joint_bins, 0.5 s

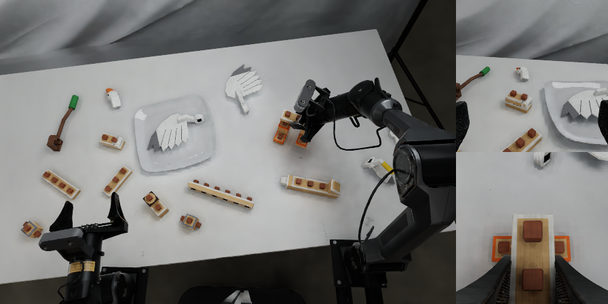R joints -4 105 -60 48 43 -96, 381 -211 88, 30 50 -81, 85 -53 -1, 31. L joints 9 -1 0 -1 16 -1, 180 306 193, 99 4 -16, 4 -100 4, 100. Camera -20 -13 840, 40 1 -92, -11 -99 -6

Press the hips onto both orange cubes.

128 133 132 136 122 117 0 128 128 128 128 128 128 255
